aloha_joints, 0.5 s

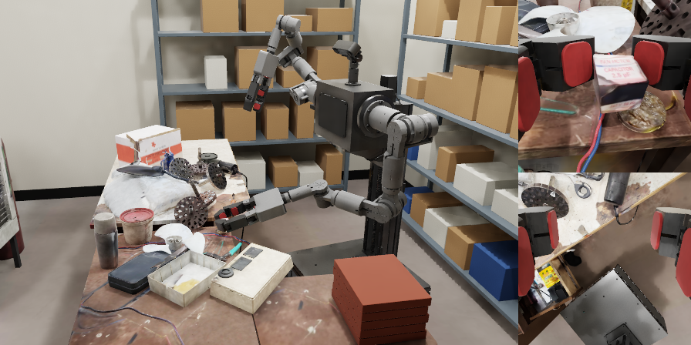R joints 71 29 158 106 120 -106 -92, 272 -503 396, 33 1 -94, -65 -72 -24, 106. L joints -84 -98 153 -87 74 52 -72, 626 55 63, 92 -23 -32, -26 -96 -5, 6. Camera 1026 1679 889, -32 -88 -34, -94 34 0
[-1.470, -1.705, 2.670, -1.521, 1.285, 0.908, -1.262, 0.05, 1.236, 0.500, 2.758, 1.854, 2.094, -1.848, -1.603, 1.00]

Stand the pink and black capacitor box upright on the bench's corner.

[-1.317, -1.716, 2.820, -1.721, 1.224, 0.907, -1.004, 0.00, 1.236, 0.500, 2.758, 1.854, 2.094, -1.848, -1.603, 1.00]
